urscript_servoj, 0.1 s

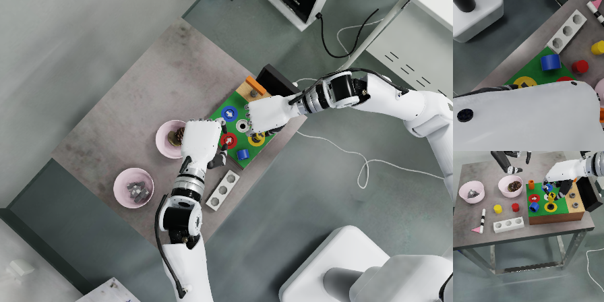R joints -78 -32 51 -82 15 -20 52, 513 -48 134, -26 37 -89, 61 78 14, 23, tips -39 127 189, -45 169 207, -50 121 152, -70 125 143, -91 131 136. L joints -89 31 -55 -69 2 -12 -46, 556 41 234, -17 -56 -81, 74 -62 27, 23, tips 22 99 201, 22 158 213, 33 118 159, 55 122 155, 77 127 151. Camera 441 145 1001, 12 -11 -99, -69 -73 0
servoj([-1.3585, -0.5667, 0.8928, -1.4280, 0.2685, -0.3487, 0.9005]) # right
rq_move(193) # right
set_thumb([-0.039, 0.127, 0.189]) # right
set_index([-0.045, 0.169, 0.207]) # right
set_middle([-0.050, 0.121, 0.152]) # right
set_ring([-0.070, 0.125, 0.143]) # right
set_little([-0.091, 0.131, 0.136]) # right
servoj([-1.5554, 0.5376, -0.9608, -1.2012, 0.0396, -0.2011, -0.7965]) # left
rq_move(195) # left
set_thumb([0.022, 0.099, 0.201]) # left
set_index([0.022, 0.158, 0.213]) # left
set_middle([0.033, 0.118, 0.159]) # left
set_ring([0.055, 0.122, 0.155]) # left
set_little([0.077, 0.127, 0.151]) # left

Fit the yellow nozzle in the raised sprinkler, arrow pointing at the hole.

servoj([-1.4335, -0.4941, 0.9295, -1.2987, 0.2049, -0.3055, 1.0272]) # right
rq_move(255) # right
rq_move(180) # left
